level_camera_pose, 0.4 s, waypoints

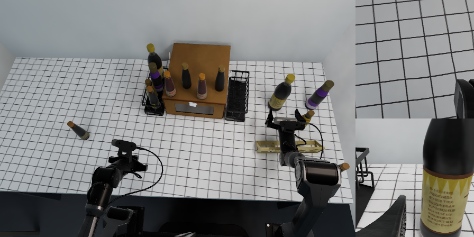R 368 909 453, 13 12 98, 99 1 -13, 99. L -245 850 248, 13 85 51, 97 0 -25, 0. Camera 1029, -9 90 43, 100 10 0
R592727363513512598599501487099 L439712312513585551597500475000

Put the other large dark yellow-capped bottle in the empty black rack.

R595729386513511599599501487099
